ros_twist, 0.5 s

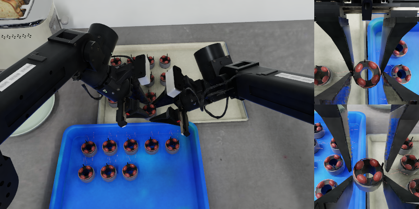R 437 -4 66, 2 84 -54, 100 -3 0, 35. L 439 17 86, -4 -61 -79, -100 3 2, 37. Camera 74 14 604, 58 -4 -81, -7 -100 0

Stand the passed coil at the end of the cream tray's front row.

right_twist: {linear: {x: -0.001, y: -0.001, z: -0.005}, angular: {x: -0.01, y: 0.01, z: 0.00}}
right_gripper: {position: 0.020}
left_twist: {linear: {x: 0.003, y: 0.000, z: 0.003}, angular: {x: 0.00, y: -0.01, z: 0.00}}
left_gripper: {position: 0.048}
